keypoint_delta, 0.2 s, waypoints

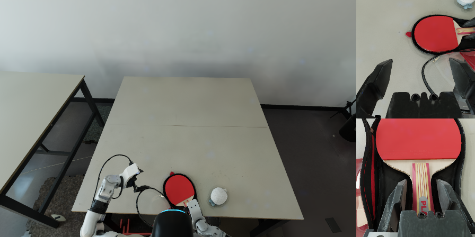R 46 1016 289, -35 57 74, 90 0 43, 45. L -174 865 377, 73 59 35, 44 -2 -90, 84. Camera 1034, -1 74 67, 100 1 0

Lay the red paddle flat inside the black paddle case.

R503495495492488504500489508 L500500500502500496498500504
